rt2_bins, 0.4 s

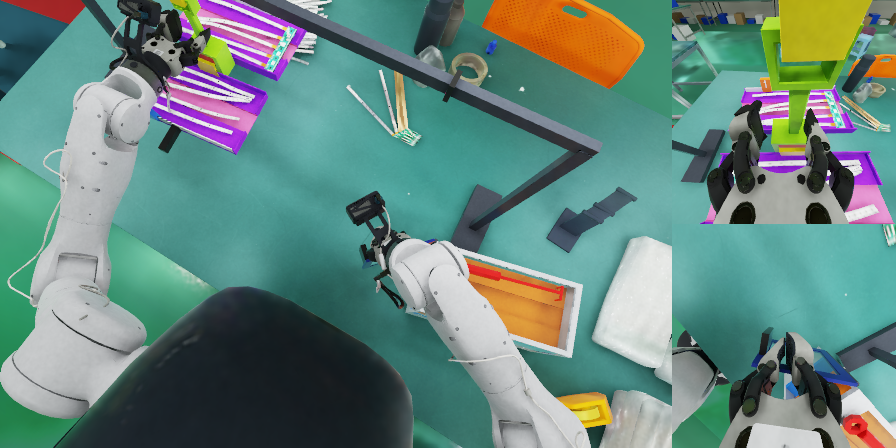R 387 2 166, 23 41 -88, 87 -48 0, 0. L 533 535 319, 98 10 -19, 10 -99 0, 54. Camera 198 -7 982, 20 12 -97, 52 -85 0

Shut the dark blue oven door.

0 103 109 127 124 130 136 255 128 128 128 128 128 128 139
